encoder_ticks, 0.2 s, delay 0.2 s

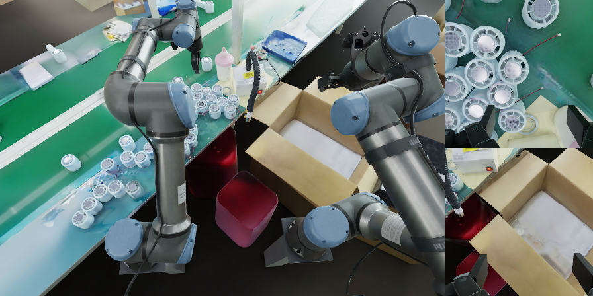R joints -73 -55 -112 -77 83 15, 375 -363 405, 45 0 -90, 0 -100 0, 87. L joints -96 -133 -53 -81 88 -91, 776 84 174, 5 -5 -100, 100 -8 5, 76. Camera -144 19 954, 51 -3 -86, -6 -100 0
1219,1423,769,1170,2988,2215,87,960,534,1443,1127,3045,1007,76

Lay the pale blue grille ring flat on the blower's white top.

1219,1423,769,1170,2988,2215,87,913,491,1522,1091,3037,762,76
